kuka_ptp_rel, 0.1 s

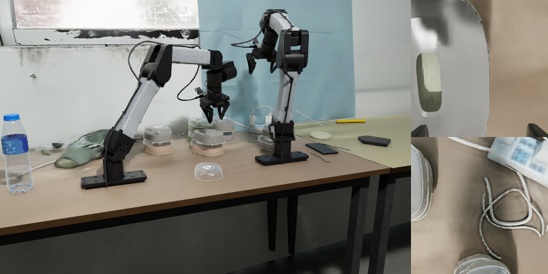R joints -13 76 99 -84 -5 -11, 272 -361 318, 49 -3 -87, -3 -100 2, 98. L joints -69 126 121 -74 -10 -80, 197 -118 142, 23 -13 -97, 19 -97 17, 52. Camera -1132 434 429, 90 -35 -25, -36 -93 0

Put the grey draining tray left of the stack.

L: PTP_REL {A1 0.15, A2 0.42, A3 0.42, A4 0.18, A5 -0.01, A6 0.04}
L: GRIP(51.0)
